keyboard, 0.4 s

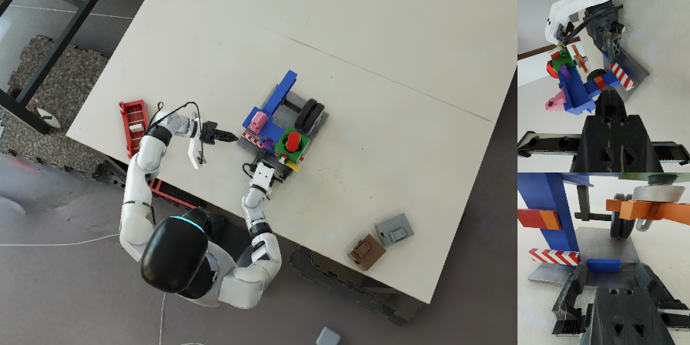R 59 1371 377, 46 12 88, 89 -2 -46, 78. L -69 1306 410, 91 41 -9, -38 89 25, 0. Camera 1398, 0 97 23, 100 0 0

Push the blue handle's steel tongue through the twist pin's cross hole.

R> a15 r8 s28 x40 L> a8 r22 s12 k17 q7 l11 z25
